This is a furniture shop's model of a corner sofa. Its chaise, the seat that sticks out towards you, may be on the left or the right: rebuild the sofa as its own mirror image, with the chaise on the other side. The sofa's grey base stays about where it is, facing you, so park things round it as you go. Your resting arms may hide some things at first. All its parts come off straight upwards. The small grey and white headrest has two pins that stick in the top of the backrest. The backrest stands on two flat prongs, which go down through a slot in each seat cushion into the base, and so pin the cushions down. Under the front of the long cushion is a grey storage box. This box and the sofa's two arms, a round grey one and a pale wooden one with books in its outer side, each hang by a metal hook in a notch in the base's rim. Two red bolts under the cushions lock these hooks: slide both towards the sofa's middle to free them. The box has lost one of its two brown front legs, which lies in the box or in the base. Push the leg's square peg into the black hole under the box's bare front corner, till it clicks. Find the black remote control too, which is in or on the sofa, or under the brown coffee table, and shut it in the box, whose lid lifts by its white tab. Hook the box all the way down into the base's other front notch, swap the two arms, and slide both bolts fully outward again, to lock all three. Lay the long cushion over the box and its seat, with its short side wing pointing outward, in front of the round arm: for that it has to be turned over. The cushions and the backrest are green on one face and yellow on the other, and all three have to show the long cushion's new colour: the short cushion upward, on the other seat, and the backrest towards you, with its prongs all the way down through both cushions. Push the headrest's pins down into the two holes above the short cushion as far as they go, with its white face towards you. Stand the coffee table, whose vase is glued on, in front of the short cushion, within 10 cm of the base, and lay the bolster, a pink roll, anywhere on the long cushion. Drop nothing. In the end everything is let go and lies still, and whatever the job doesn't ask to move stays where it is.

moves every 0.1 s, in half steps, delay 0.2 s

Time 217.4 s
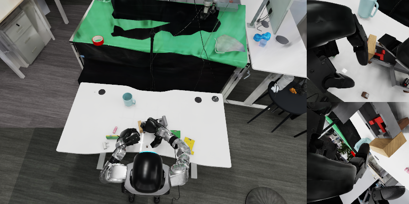C559 R502791374504582557401497511083e547748317 L480786347561579491488498401035e441762288

R517528489492504494500
R517528489490506495500
R519528489490506495500
R517528489490506495500
R517526489492504494500
R517526489492504494500
R519526489492506494500
R517528489490506495500
R517528489490506495500
R517526489490504495500
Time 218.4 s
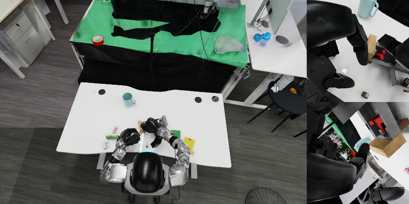C559 R502792374504582557401498510083e547748317 L480786347561579491488498401035e441762288

R517526489492504494500
R517526489492504494500
R521514475492504494496
R524504463492506496500
R514468461494502500489
R495428476498500504489
